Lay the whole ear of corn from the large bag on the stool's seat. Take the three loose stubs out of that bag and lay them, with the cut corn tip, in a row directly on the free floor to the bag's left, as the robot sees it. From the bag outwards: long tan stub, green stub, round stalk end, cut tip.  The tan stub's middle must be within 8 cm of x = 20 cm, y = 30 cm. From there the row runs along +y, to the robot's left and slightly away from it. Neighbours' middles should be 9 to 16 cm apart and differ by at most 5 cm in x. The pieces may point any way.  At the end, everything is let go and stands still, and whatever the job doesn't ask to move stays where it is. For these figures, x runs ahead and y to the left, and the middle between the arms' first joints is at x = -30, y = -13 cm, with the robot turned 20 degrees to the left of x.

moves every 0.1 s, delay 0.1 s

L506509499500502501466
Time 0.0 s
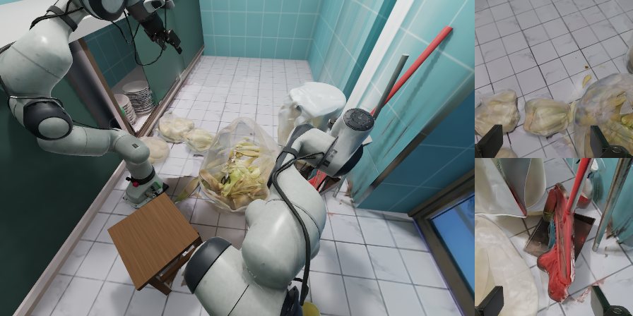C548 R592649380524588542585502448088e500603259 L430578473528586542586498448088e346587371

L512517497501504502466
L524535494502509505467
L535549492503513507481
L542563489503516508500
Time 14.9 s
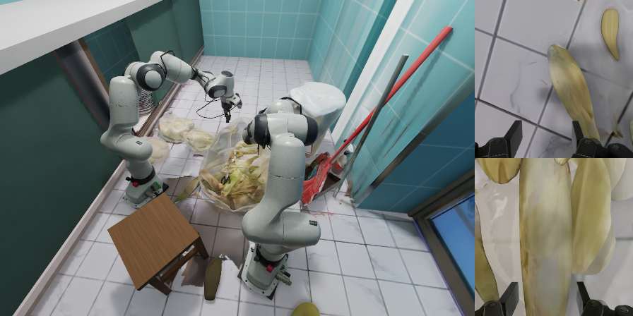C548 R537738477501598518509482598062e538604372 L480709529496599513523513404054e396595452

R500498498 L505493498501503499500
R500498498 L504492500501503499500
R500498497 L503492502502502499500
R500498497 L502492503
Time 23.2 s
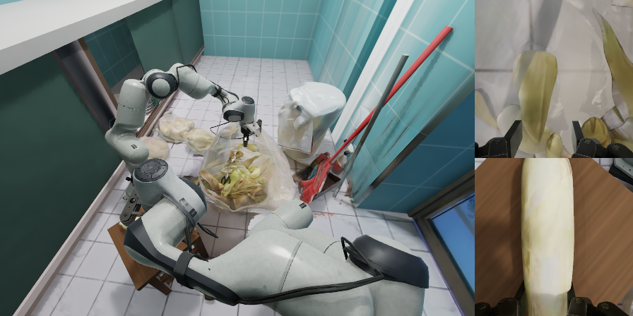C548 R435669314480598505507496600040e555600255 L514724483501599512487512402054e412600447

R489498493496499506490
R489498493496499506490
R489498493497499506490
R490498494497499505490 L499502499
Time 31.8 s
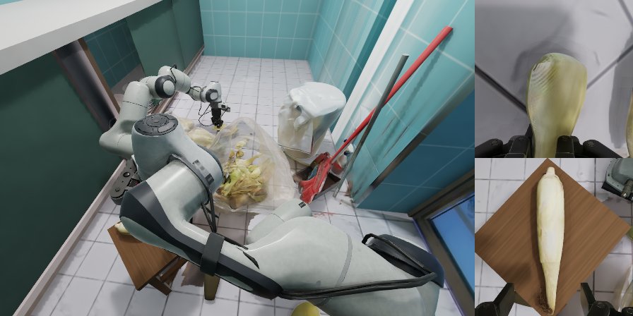C548 R442638312474597502507500600070e562601257 L460742539501595470566477429021e395620475

L503499512503498500490
L503499512503498500490
L503499512503498500490
L503499512503498500490
L503499512503498500490
L503499512503498500490
L503499512503498500490
L503499512503498500490
L502498507503498500540
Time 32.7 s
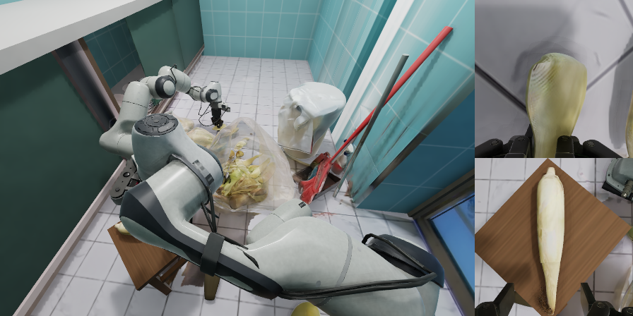C548 R442638312474597502507500600070e562601257 L460742539501595470567477429021e395620475

L501497502503498500540
L501497502504498500540
L500496501503498501540
L499486505503499501529
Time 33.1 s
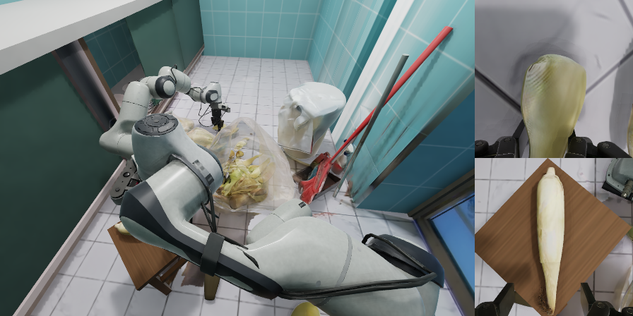C548 R442638312474597502507500600070e562601257 L461744539502596471567477429047e395619475

L498476509503499501517
L498458517504499501505
L498441523506499501500
L500429521506500502500
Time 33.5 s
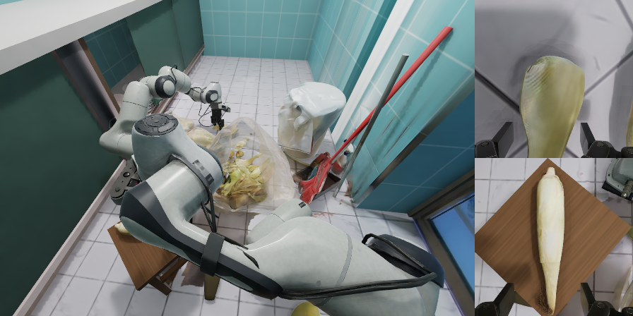C548 R442638312474597502507500600070e562601257 L461742540502596473567478429070e395618474

L501424516506500502500
L506433500506500502500
L511443486506500502500
L518459463506500502500
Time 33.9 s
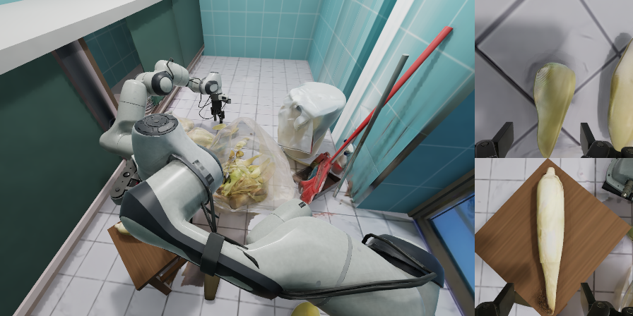C548 R442638312474597502507500600070e562601257 L463726545502598478566482427070e395612470

L522470443506500502500
L525477429507500502500
L524480421507499502500
L520482418508499501500
